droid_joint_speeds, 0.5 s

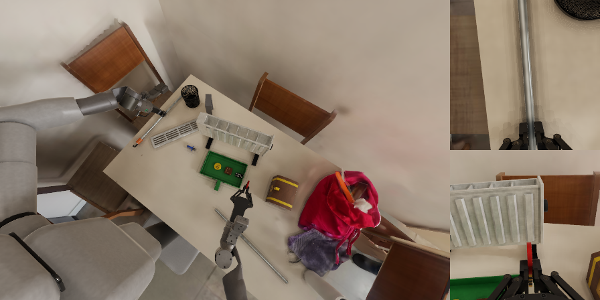R joints 44 74 -98 -122 51 -31 -46, 432 -210 174, 96 25 -8, 25 -97 -1, 5. L joints -83 56 108 -75 -117 43 23, 520 374 17, 33 -1 -95, -2 -100 0, 8. Camera 353 -161 871, 22 16 -96, 58 -81 0

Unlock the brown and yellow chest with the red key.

[0.00, 0.00, 0.00, 0.00, 0.00, 0.00, 0.00, 1.00, -0.02, 0.02, -0.01, -0.02, -0.02, 0.03, 0.02, 0.71]
